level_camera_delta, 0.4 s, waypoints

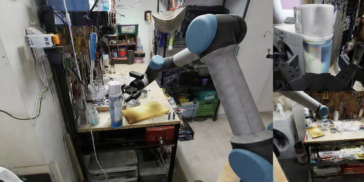R -92 400 741, -68 22 -69, -71 0 70, 84. Camera 560, -1 44 90, 100 1 0

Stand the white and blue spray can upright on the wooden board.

R492498489500500500501
